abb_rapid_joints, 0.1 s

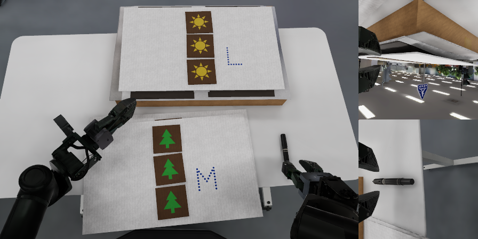R joints 19 -6 -18 -141 -163 -79 -36, 345 -362 63, 60 1 -80, -1 100 0, 36. L joints -3 25 -10 -80 107 36 -15, 514 121 100, 75 -65 -5, 6 0 100, 19. Camera 168 -16 867, 36 0 -93, 1 -100 1
T_ROB_R: MoveAbsJ [19.0,-6.2,-17.8,-140.6,-163.4,-78.6,-36.2], vmax, fine, tool0;
T_ROB_R: g_MoveTo 36.0;
T_ROB_L: MoveAbsJ [-3.3,25.3,-9.5,-79.7,106.5,35.5,-15.3], vmax, fine, tool0;
T_ROB_L: g_MoveTo 18.5;

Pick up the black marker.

T_ROB_R: MoveAbsJ [19.5,-5.0,-15.4,-138.2,-161.9,-74.8,-32.4], vmax, fine, tool0;
T_ROB_R: g_MoveTo 36.6;
T_ROB_L: g_MoveTo 19.5;
